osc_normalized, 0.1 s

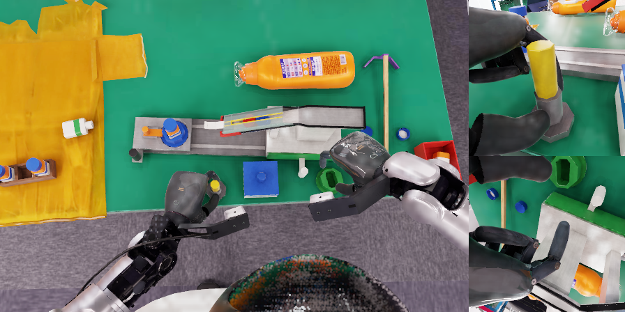R 316 -194 138, -5 22 -97, 84 54 8, 44, tips 26 117 127, 35 132 154, 23 95 76, -2 102 77, -25 106 74. L 306 50 26, 26 -44 -86, -96 2 -29, 21, tips 44 -131 100, 47 -130 146, 20 -97 66, 0 -104 68, -17 -108 66. Camera 145 9 985, 24 0 -97, -1 -100 0

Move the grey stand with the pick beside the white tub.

[0.000, 0.000, 0.000, 0.000, 0.000, 0.000, 0.04, 0.000, 0.000, 0.000, 0.000, 0.000, 0.000, 0.000, 0.000, 0.000, 0.000, 0.000, 0.000, 0.000, 0.000, 0.000, 0.000, 0.000, 0.000, 0.000, 0.000, 0.000, 0.66, 0.000, 0.000, 0.000, 0.000, 0.000, 0.000, 0.000, 0.000, 0.000, 0.000, 0.000, 0.000, 0.000, 0.000, 0.000]
